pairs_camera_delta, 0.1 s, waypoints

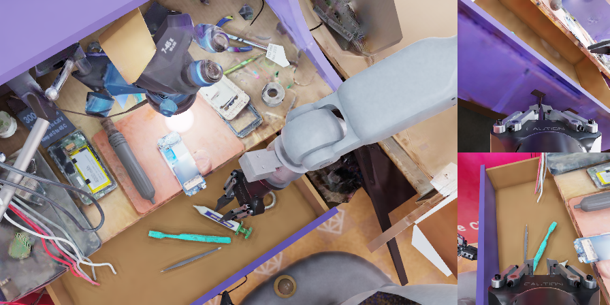R -17 122 1001, -51 49 71, -37 -87 33, 22. L -7 298 1061, -8 -74 67, 62 -56 -55, 6. Camera 1025, 0 -25 -97

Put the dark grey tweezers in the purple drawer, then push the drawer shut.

R: position x=+0 y=+0 z=+0 rotation rx=-0.2 ry=+0.2 rz=+0.2 grip=+1 | L: position x=-1 y=+0 z=+1 rotation rx=-0.3 ry=+0.2 rz=-0.2 grip=-6
